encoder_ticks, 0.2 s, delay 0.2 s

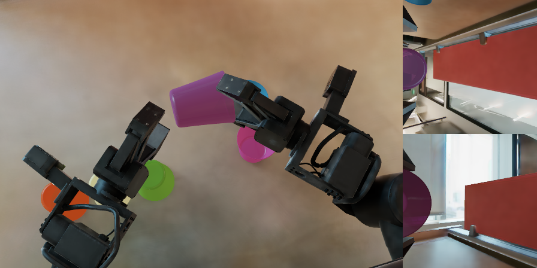R joints 22 -6 2 -123 -101 40 -9, 376 -30 263, 70 71 0, 0 0 -100, 79. L joints 25 18 -1 -126 108 33 6, 361 67 262, 70 -71 0, 1 0 100, 82. Camera 158 53 869, 26 -6 -96, -24 -97 0
2294,1981,2069,649,899,2501,1943,79,2335,2256,2032,614,3271,2424,2116,82

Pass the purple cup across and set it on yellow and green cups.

2292,1937,2101,646,884,2453,1953,67,2316,2248,1946,607,3223,2357,2126,82
